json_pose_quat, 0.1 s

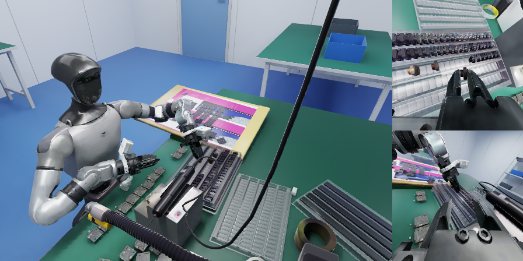R 209 56 168, 58 81 -8, 78 -52 34, 39. L 314 196 107, 59 -35 -73, -23 -94 27, 12. Camera 641 -440 729, -39 72 -57, 88 47 0
{"right": {"position": [0.209, 0.056, 0.168], "rotation": [0.201, -0.584, -0.445, -0.648], "gripper": 0.039}, "left": {"position": [0.314, 0.196, 0.107], "rotation": [0.167, 0.927, -0.064, 0.330], "gripper": 0.012}}

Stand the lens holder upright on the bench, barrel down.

{"right": {"position": [0.212, 0.067, 0.159], "rotation": [0.194, -0.577, -0.456, -0.649], "gripper": 0.038}, "left": {"position": [0.306, 0.197, 0.122], "rotation": [0.222, 0.905, -0.081, 0.354], "gripper": 0.001}}
